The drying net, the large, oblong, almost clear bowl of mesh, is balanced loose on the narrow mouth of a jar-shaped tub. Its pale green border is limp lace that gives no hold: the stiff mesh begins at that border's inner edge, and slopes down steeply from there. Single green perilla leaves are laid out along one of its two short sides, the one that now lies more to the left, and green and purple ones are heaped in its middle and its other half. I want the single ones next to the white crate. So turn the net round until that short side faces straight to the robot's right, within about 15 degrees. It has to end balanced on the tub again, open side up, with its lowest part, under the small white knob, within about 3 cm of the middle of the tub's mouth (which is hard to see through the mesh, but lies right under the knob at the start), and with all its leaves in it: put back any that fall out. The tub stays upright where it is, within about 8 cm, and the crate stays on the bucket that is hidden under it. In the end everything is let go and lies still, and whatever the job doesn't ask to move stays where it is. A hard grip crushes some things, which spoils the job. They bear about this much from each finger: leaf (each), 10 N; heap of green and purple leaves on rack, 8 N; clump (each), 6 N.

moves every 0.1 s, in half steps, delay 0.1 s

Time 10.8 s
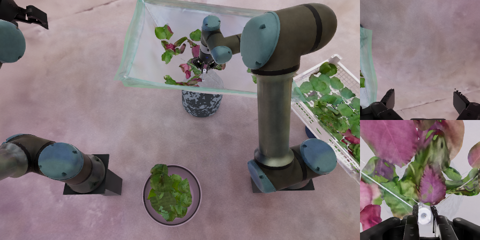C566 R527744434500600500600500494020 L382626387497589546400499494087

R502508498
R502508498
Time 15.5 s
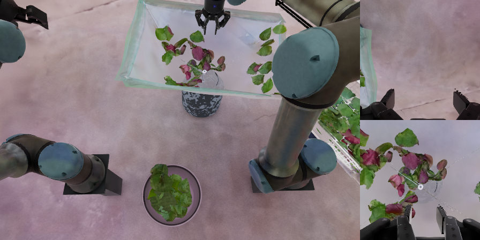C566 R527676433500600500600500494041 L382626387497589546400499494087

hold
hold
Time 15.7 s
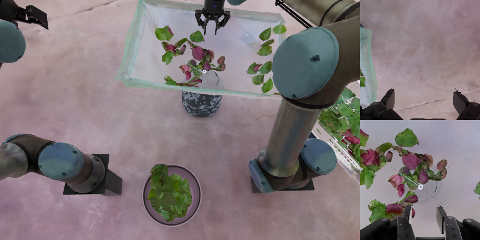C566 R527676433500600500600500494041 L382626387497589546400499494087

hold
hold
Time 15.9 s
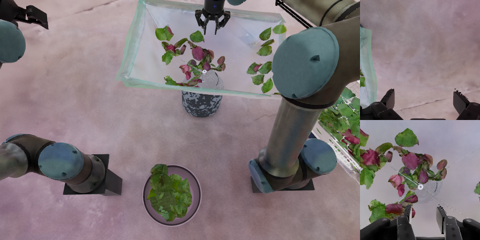C566 R527676433500600500600500494041 L382626387497589546400499494087

done
